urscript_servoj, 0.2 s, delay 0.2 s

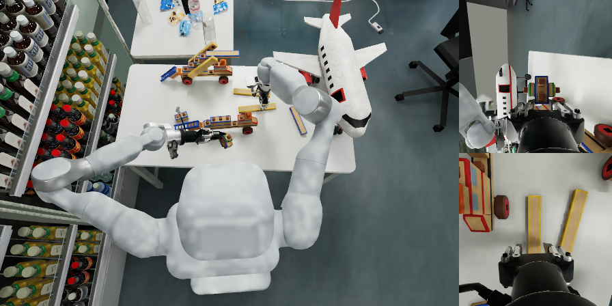R joints 43 72 -115 57 51 -14 -57, 615 -218 32, 0 -1 -100, 100 5 0, 48. L joints -27 -31 88 -109 29 -25 -9, 413 -13 161, 13 -91 -39, -3 39 -92, 31. Camera -27 -25 1216, 32 -1 -95, -6 -100 -1
servoj([0.7456, 1.2556, -2.0155, 0.9966, 0.8973, -0.2514, -0.9920]) # right
rq_move(120) # right
servoj([-0.4799, -0.5345, 1.5360, -1.8943, 0.4980, -0.4314, -0.1595]) # left
rq_move(166) # left

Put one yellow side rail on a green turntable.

servoj([0.7157, 1.2588, -2.0086, 0.9801, 0.8940, -0.2499, -0.9766]) # right
rq_move(119) # right
rq_move(255) # left
